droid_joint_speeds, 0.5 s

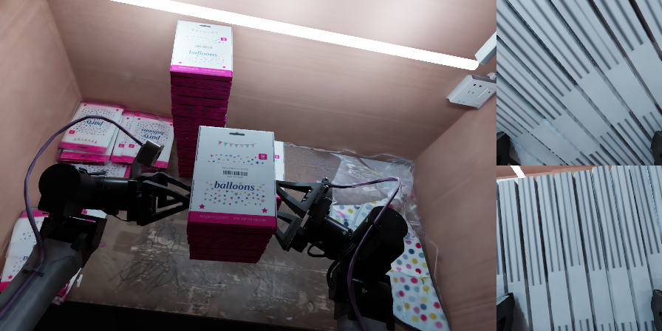R joints -8 57 56 -9 -70 85, 274 -110 393, 47 88 -6, -10 -2 -99, 90. L joints -5 70 48 42 80 -72, 260 42 388, 7 -100 6, -62 0 78, 89. Camera 9 -8 893, 55 -8 -83, 8 -98 15

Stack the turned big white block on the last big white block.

[-0.10, 0.76, 0.65, 0.12, -0.02, -0.02, 0.00, -0.37, 0.81, 0.61, 0.33, -0.50, -0.04, 0.00]
